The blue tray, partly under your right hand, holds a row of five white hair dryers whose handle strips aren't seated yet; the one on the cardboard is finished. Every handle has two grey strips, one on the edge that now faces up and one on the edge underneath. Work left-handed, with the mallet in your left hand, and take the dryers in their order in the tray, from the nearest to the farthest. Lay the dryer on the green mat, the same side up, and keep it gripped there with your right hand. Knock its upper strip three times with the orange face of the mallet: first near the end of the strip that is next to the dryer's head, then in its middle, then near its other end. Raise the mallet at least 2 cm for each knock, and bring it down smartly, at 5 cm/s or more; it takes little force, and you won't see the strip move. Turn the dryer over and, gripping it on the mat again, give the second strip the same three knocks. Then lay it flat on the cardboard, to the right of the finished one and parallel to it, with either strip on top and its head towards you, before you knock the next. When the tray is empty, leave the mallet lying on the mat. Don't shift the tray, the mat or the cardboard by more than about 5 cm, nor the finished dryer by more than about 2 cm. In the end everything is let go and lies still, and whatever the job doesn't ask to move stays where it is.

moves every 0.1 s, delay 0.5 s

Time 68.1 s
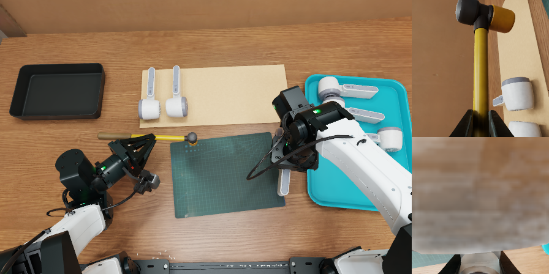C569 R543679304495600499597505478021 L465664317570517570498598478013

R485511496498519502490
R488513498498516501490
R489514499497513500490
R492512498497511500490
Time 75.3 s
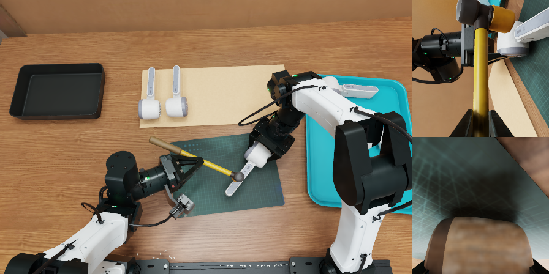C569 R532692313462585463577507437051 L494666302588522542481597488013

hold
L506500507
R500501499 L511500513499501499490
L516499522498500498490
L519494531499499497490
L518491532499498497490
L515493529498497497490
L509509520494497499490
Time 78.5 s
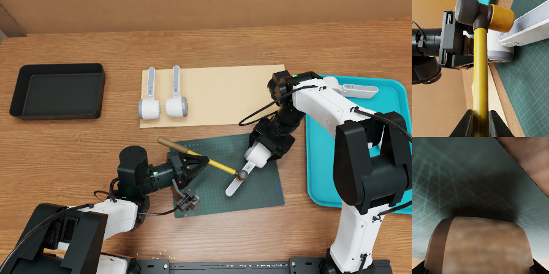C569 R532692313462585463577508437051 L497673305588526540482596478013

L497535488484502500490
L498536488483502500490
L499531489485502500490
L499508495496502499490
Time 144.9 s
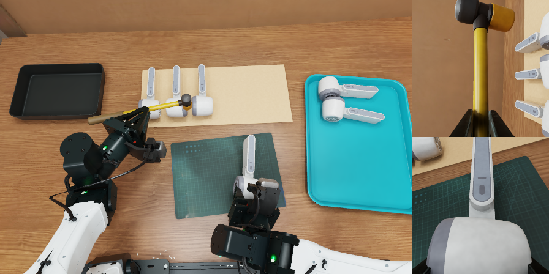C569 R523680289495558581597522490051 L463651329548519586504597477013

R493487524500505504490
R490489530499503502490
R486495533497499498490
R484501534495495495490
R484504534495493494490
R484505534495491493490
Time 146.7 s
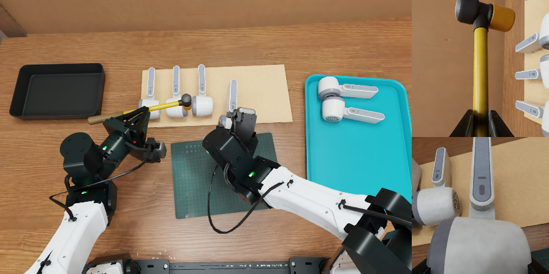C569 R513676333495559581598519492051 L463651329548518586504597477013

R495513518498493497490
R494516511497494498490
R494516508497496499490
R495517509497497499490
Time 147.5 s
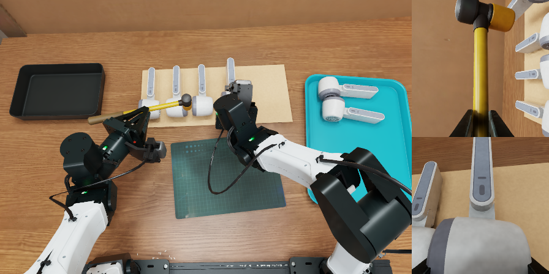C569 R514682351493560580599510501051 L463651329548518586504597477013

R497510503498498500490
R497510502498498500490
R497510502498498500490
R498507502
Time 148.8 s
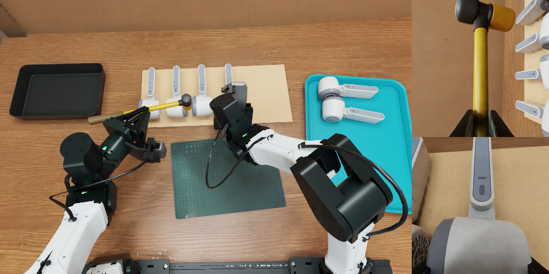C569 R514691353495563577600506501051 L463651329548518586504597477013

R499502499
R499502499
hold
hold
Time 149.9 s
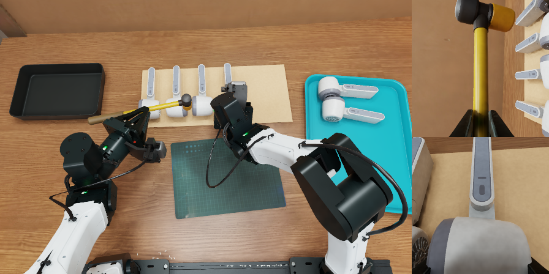C569 R513691353493564577600507502055 L463651329548518586504597477013

R501491501502501501500
R500482502503501502500
R499468502506501504500
R499454503508501505500
R501444501509500506500
R504443499509499505500
R515457497505495500500
R526474494500491495500
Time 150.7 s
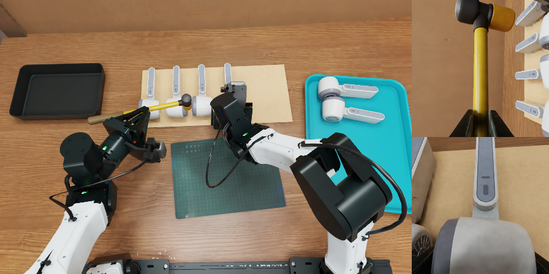C569 R513691353493564577600508503064 L463651329548518586504597477013

R537490491495487490500
R539497490492484487500
R538498489492481486500
R536496489493479486500
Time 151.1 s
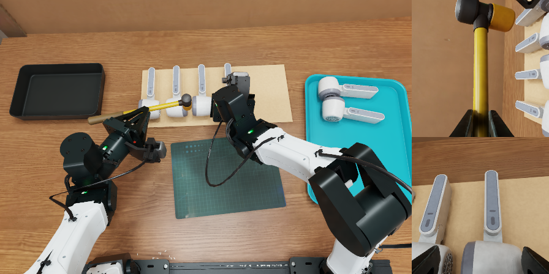C569 R513675355488556582599513505064 L463651329548518586504597477013

R535496488493477486500
R535496488493477486500
R534495489493476486500
R532491492494476487500
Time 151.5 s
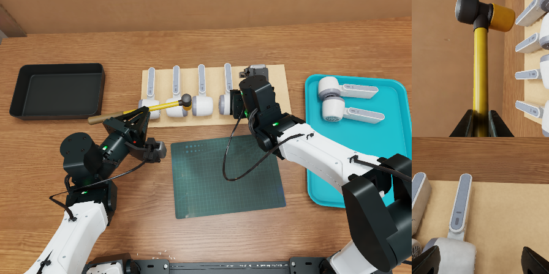C569 R528674354488564576599502514064 L463651329548518586504597477013

R531485497496476487500
R531480500498476488500
R533481500498476487500
R534484500497476487500
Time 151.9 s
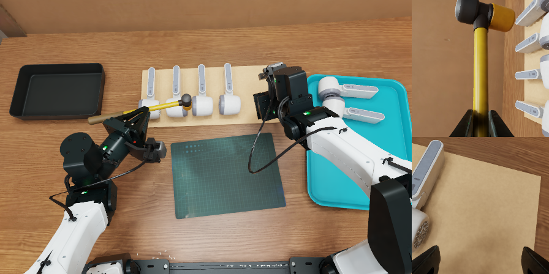C569 R544677351488576564594489531064 L463651329548518586504597477013

R534487500497476487500
R535492500496476486500
R536497498494476486500
R536499498493477486500
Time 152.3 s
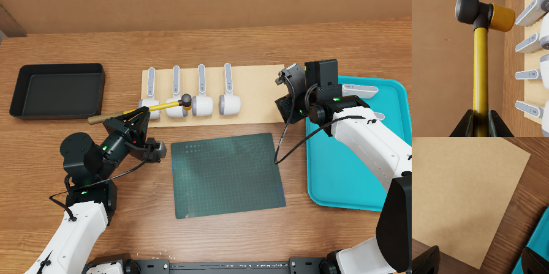C569 R557677349488585552585482550064 L463651329548518586504597477013

R537498499494477486500
R538498499494477485500
R540500498493477485482
R541501498493478484482
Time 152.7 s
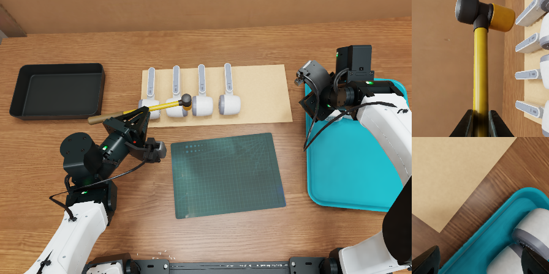C569 R571674348491590543570475567064 L463651329548518586504597477013

R529501498495484488491
R525502498495486489500
R523502497495487490500
R525503498495488490500
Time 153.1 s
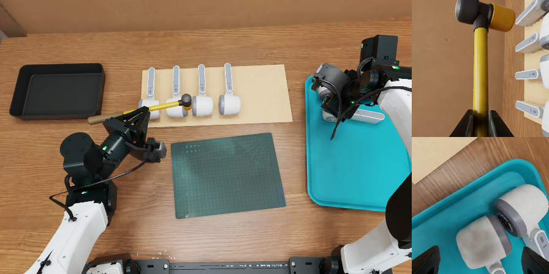C569 R584674347496594533552474581056 L463651329548518586504597477013

R521503496496490492500
R517502497496492493500
R514502497496493494500
R513502498497494494500
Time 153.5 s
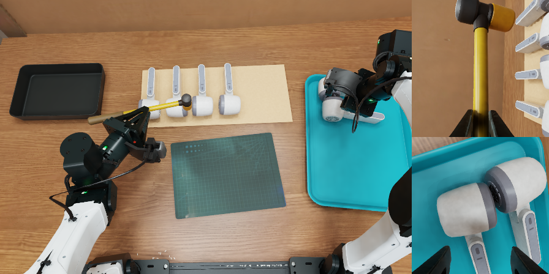C569 R593675347502596528536473589047 L463651329548518586504597477013

R512502497497495495500
R511501497497496496500
R511501497497496496500
R511502497497496496500
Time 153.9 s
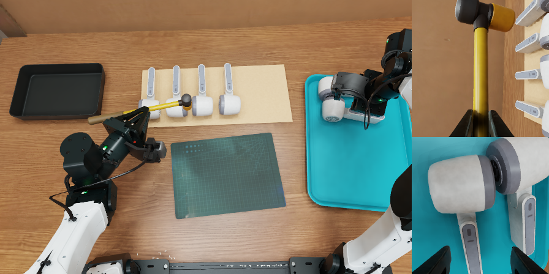C569 R599676347506597525527474593047 L463651329548518586504597477013

R508501497497497497500
R505501498498498498500
R503500498
R502500497
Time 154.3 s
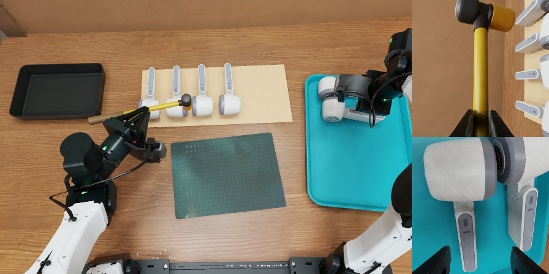C569 R602676346509597524521474594047 L463651329548518586504597477013

R501501497
R502501497
R501500498
hold
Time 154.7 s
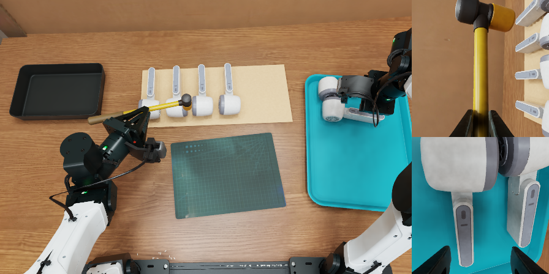C569 R604676346510597524518475595047 L463651329548518586504597477013

hold
hold
hold
R500506500498500500500
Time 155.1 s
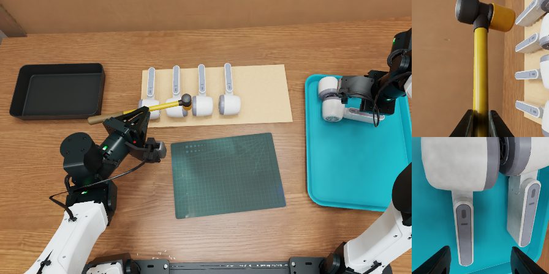C569 R604676346511597523518475595047 L463651329548518586504597477013

R500512500497500501500
R499523499494500502500
R499529498493500502500
R499522499495500502500
R499519499496499501500
R499516500496499501500
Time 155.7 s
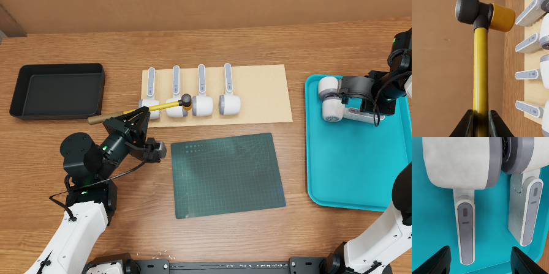C569 R605678346511597522518477596047 L463651329548518586504597477013

R499518500496500501500
R499516500496500501500
R499513500497500501500
R500510502
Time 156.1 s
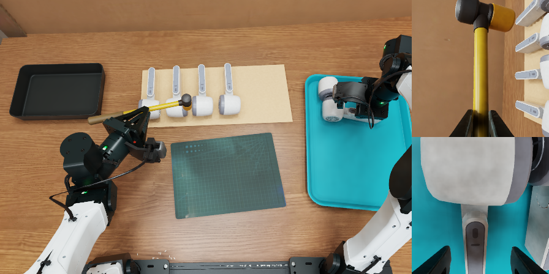C569 R604686345509599514519484597047 L463651329548518586504597477013

R499509501499500501500
R499510500498500501500
R499510500
R499509501498500501500
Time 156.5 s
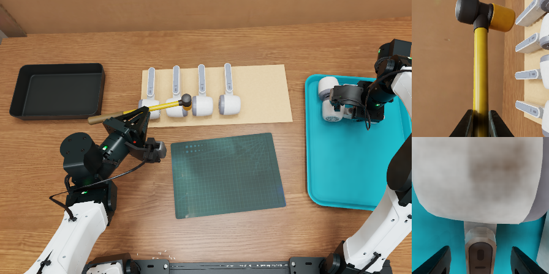C569 R604691345508599510518489598047 L463651329548518586504597477013

R499506500
R499503501
hold
hold
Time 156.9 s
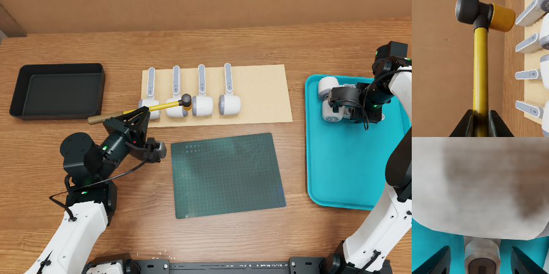C569 R604694345507599508519491598047 L463651329548518586504597477013

hold
R499501500500500500460
R499501500500500500460
R499501500500500500476
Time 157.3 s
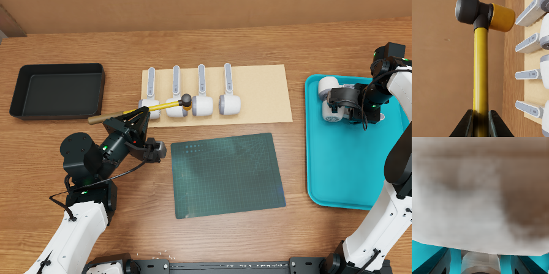C569 R604695345507600507519492598047 L463651329548518586504597477013

R500501500500500500480
R499501500500500500480
R499501500500500500480
R499496500501500500490
R499491499502500500490
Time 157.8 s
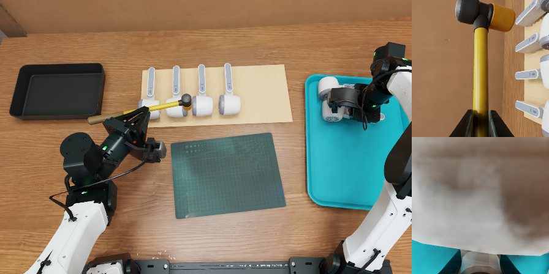C569 R604695345507600507519492598021 L463651329548518586504597477013

R500478500505500499490
R500466500508500498490
R498454499511501497490
R497446499513503496490
R490452495510509497490
R483464490507514498490
R475477485504521500490
R469484481502525501490
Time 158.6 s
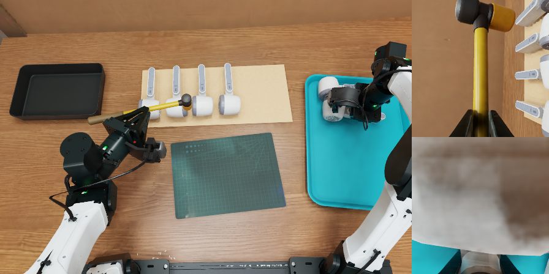C569 R604691345508599510518489598021 L463651329548518586504597477013

R469485481502528502490
R471485481503531501490
R472486482503532501490
R471487481503532501490
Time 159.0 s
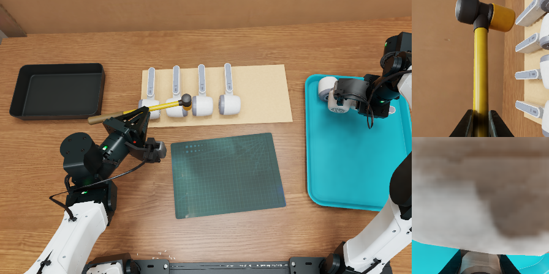C569 R601680344512598517527481594021 L463651329548518586504597477013

R471488481503532501490
R471489481504533501490
R471489482504533501490
R471489481504533501490
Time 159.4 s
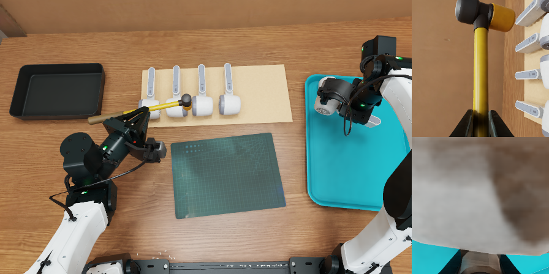C569 R591679338513598511551483585021 L463651329548518586504597477013

R471489481504533501490
R472490481504533501490
R472490481504533501490
R471490481503532501490
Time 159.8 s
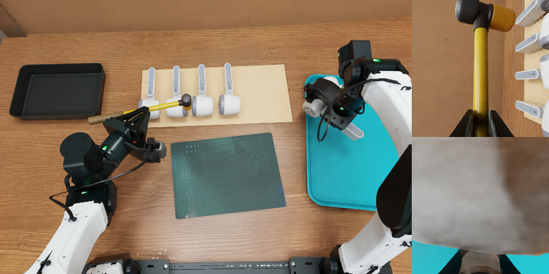C569 R581679333515599506573485567021 L463651329548518586504597477013

R471490481503532501490
R470490481504532502490
R469491482504533502490
R468491480504533503490
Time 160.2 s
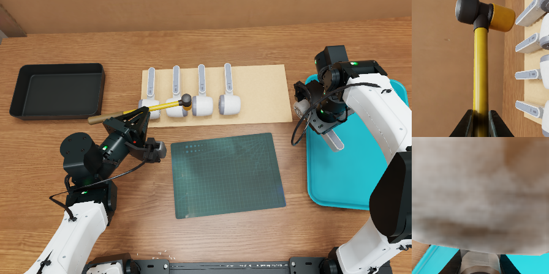C569 R571679328515599500589487544021 L463651329548518586504597477013

R467491480504533503490
R468492479503533504490
R467494479503532504490
R466497478503531505490
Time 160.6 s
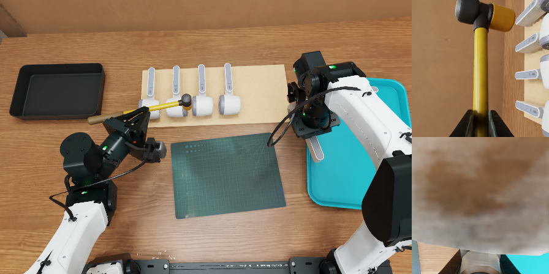C569 R562678323516599495597485517021 L463651329548518586504597477013

R465501476503528505490
R464504476504527506490
R462507478504525506490
R462508477504525506490
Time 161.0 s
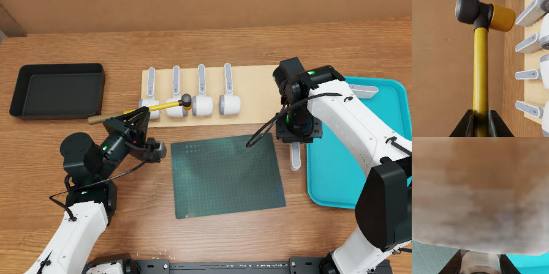C569 R552679318512599492598487489021 L463651329548518586504597477013

R462509477503524506490
R466508478503523506490
R475503483503519505490
R482503486501516504490
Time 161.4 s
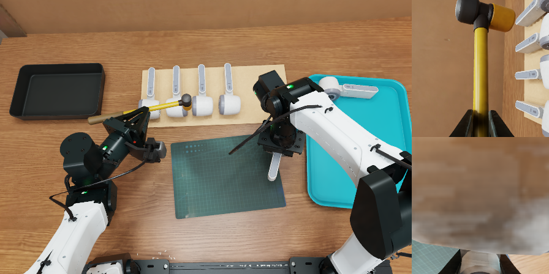C569 R541682311507599491593490466021 L463651329548518586504597477013

R485504489501513503490
R485505490501511502490
R488506489500509501490
R492508490498507500490
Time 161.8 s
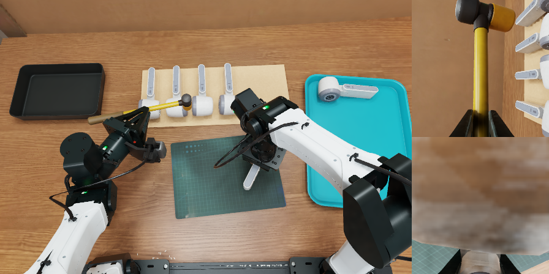C569 R530688305502600491586493449021 L463651329548518586504597477013

R496511492497505499490
R498512493497503499490
R497511494497502499490
R497510494
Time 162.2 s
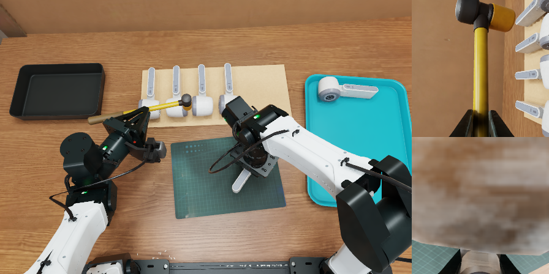C569 R525689303500600493580496440021 L463651329548518586504597477013

R496510494498502499490
R497506495
R498503495
R498501497
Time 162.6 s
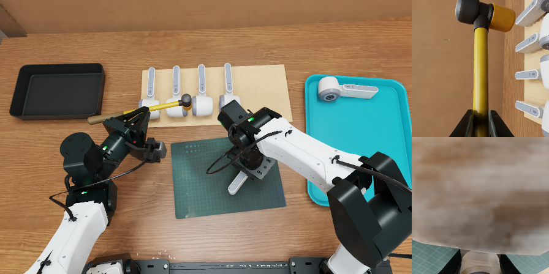C569 R525692302501599490578493437021 L463651329548518586504597477013

R498500497
R498500497
R498501497
R498501497
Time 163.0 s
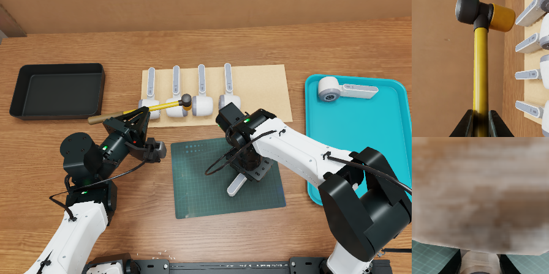C569 R524694302503599488577490437021 L463651329548518586504597477013

R499500497
R500500497
hold
hold
hold
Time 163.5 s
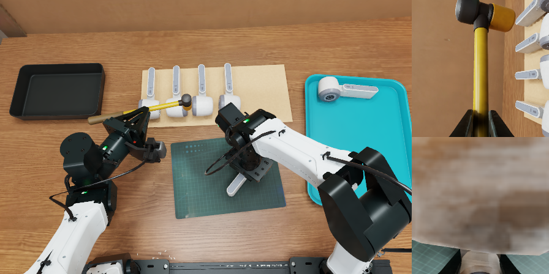C569 R524695302502599489576491436021 L463651329548518586504597477013

R500499499500499501540
R500499499500499501540
R500499499500499500540
R499498502501499501524
R499497502501499501517
R499497502501500501506
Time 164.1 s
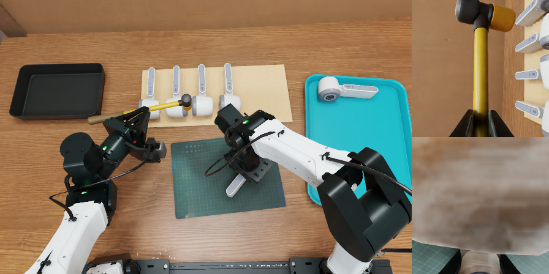C569 R524695301502599488576490436031 L463651329548518586504597477013

R499498502
R500498502
R500498502
R503498506496500503500 L505503496500503500490
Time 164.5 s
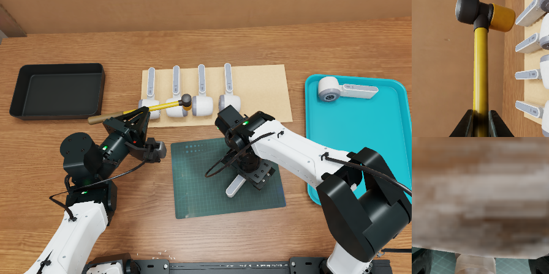C569 R524695300502599487576490436081 L463651329548518586504597477013

R507498510492500506500 L511506491500507500490
R510497517488501511500 L520512483500512500490
R513499521484501513500 L527517477501516500490
R513502520481500515500 L532520474501519501490
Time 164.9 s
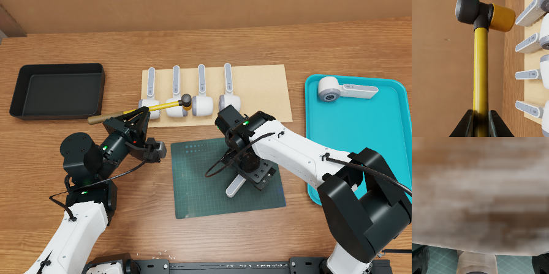C569 R524695300502599488576491436081 L463651329548518586504597477013

R511503519480499517500 L534522473500521501490
R508503519481498518500 L535524472500522501490
R507502519483499518500 L535523471500522500490
R502504513489498514500 L534524470500521500490
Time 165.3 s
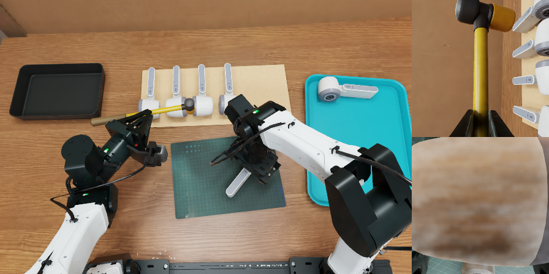C569 R528692305494598480575491435081 L466653326554517582503597477013

R498505507494498509500 L533523470499521500490
R496504502497498505500 L523518478499515501490
R497504501497499503500 L521515479499514501490
R499505500497500502500 L519513481501513501490
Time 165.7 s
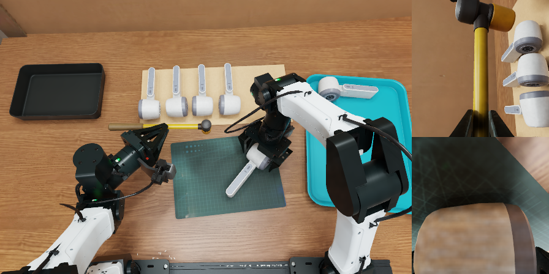C569 R533691311480589460576488436081 L476658319569516570499598479013

R499506500497500501500 L520515480500513500490
R499506499497501500500 L515514483499510500490
R500504500 L513513485498509500490
L511511487499508500490
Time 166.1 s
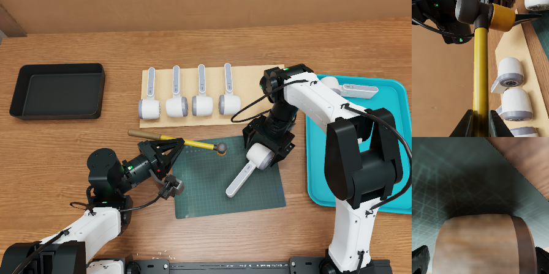C569 R533691313474587458577492437081 L484663313580516558495598480013

L510511487499508500490
L510511487499507501490
L509510487498507501490
L509509488499506500490
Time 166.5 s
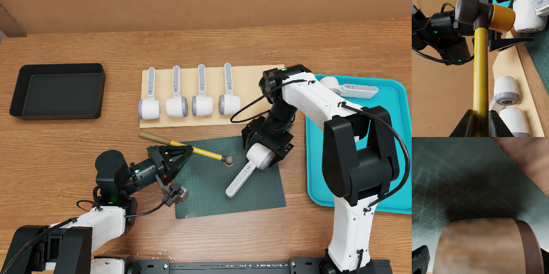C569 R533693313473585455578491438081 L489665309585515550493598482013

L509510488499506500490
L507510489498505500490
L504508491497504500490
L503506493498503500490
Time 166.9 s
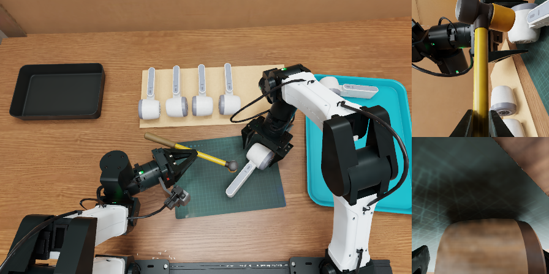C569 R532693313473585455578492437081 L492667307588515545492598483013

L503506494498503501490
L502506494498502501490
L502505494
L502503495
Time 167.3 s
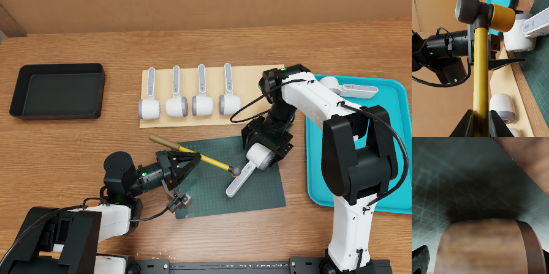C569 R532693313473585455578492437081 L493668305589515542492598483013

L501503496
L501502498
L500502499
hold
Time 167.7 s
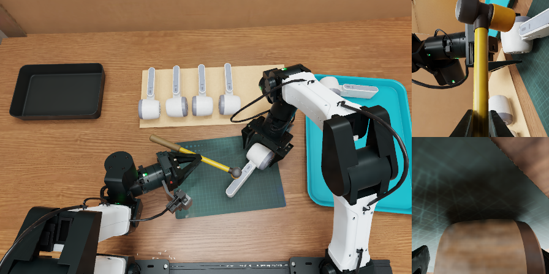C569 R533693313473585455577491437081 L493669305590516541491598482013

hold
hold
hold
hold
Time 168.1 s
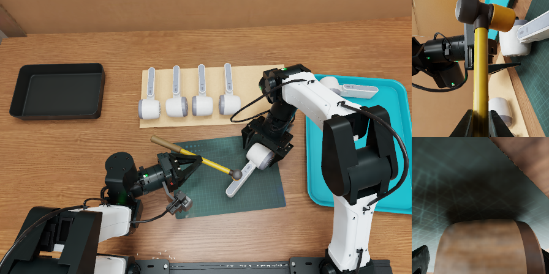C569 R533693313473585455577491437081 L494669304590516540491598482013

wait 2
R500500500500499500460
R500500500500499500460
R500500500500500500460
R500500500501500500460
R500500500501499500460
R500500500500499500460
hold
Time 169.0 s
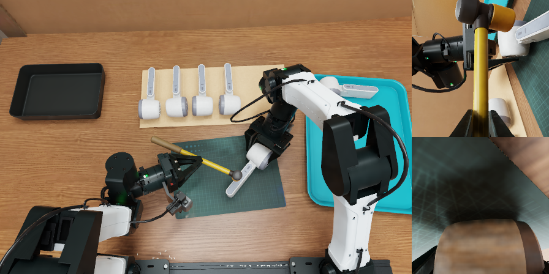C569 R533693313473585455577491437051 L494669304590516540491598482013

hold
hold
hold
R500501500 L505500507499500499490
